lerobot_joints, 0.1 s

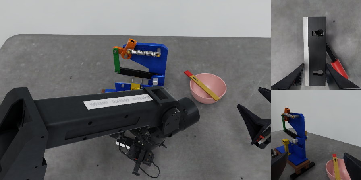R joints -26 63 15 51 -64 3, 299 -273 212, 79 61 0, 61 -79 -1, 80. L joints -57 126 102 -66 -19 -127, 273 -27 43, 25 17 -95, 91 -37 17, 30. Camera -39 -9 618, 67 0 -74, 0 -100 0
{"right_j1.pos": -25.6, "right_j2.pos": 62.6, "right_j3.pos": 15.2, "right_j4.pos": 51.1, "right_j5.pos": -63.6, "right_j6.pos": 3.1, "right_grip.pos": 89, "left_j1.pos": -57.5, "left_j2.pos": 126.1, "left_j3.pos": 101.6, "left_j4.pos": -65.5, "left_j5.pos": -19.2, "left_j6.pos": -126.7, "left_grip.pos": 33}

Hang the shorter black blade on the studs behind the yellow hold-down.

{"right_j1.pos": -25.6, "right_j2.pos": 62.6, "right_j3.pos": 15.2, "right_j4.pos": 51.1, "right_j5.pos": -63.6, "right_j6.pos": 3.1, "right_grip.pos": 90, "left_j1.pos": -57.7, "left_j2.pos": 126.3, "left_j3.pos": 103.8, "left_j4.pos": -73.8, "left_j5.pos": -31.3, "left_j6.pos": -113.9, "left_grip.pos": 1}
